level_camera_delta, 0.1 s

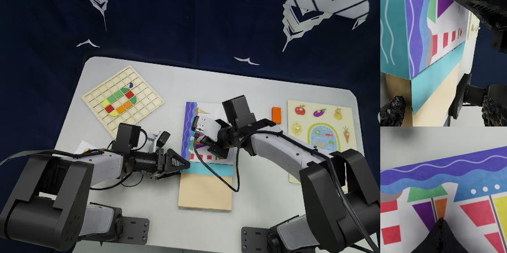R 53 745 280, -56 81 17, 29 0 96, 0. L -16 736 196, 92 40 -2, 40 -92 0, 70. Camera 793, 1 91 41, 100 -1 0

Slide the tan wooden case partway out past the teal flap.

R509514495495502495500 L504489503502500498500
